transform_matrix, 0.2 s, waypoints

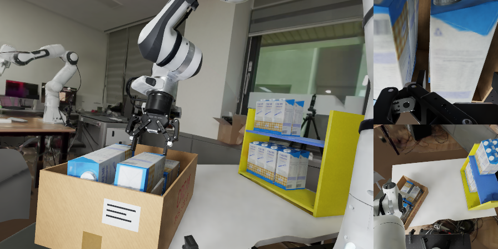R 365 318 229, -34 15 -93, -40 -92 0, 87. Camera -176 382 359, 96 -29 -7, -28 -95 12
matrix: 0.852 -0.395 -0.342 0.365 -0.367 -0.919 0.148 0.318 -0.373 0.000 -0.928 0.229; gripper: 0.087

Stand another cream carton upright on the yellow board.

matrix: 0.851 -0.405 -0.334 0.363 -0.378 -0.914 0.145 0.317 -0.365 0.003 -0.931 0.228; gripper: 0.088
